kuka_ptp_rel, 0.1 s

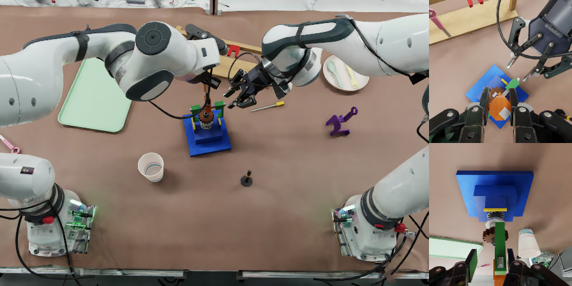R joints 24 4 19 -134 70 141 63, 336 -51 209, -18 68 -71, -97 -26 0, 41. L joints -4 -18 -56 -132 -4 150 -24, 315 20 343, 39 -29 -87, -57 -82 2, 22. Camera -262 6 1100, 44 -1 -90, 1 -100 2

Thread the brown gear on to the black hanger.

R: GRIP(41.0)
L: PTP_REL {A1 0.03, A2 -0.01, A3 -0.01, A4 -0.05, A5 0.03, A6 0.13, A7 0.03}
L: GRIP(0.0)
